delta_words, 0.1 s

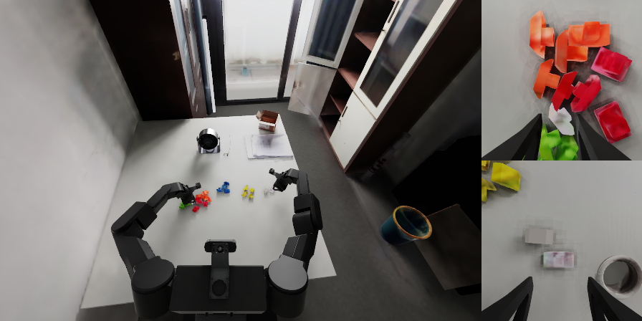R 232 1090 692, -35 92 19, 49 1 87, 53. L -282 1125 614, 31 94 17, 46 1 -89, 34. Camera 1158, 1 77 63, 100 -1 0

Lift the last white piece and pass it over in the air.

R right 0 open 1 L left 7 near 3 ccw 1 open 1
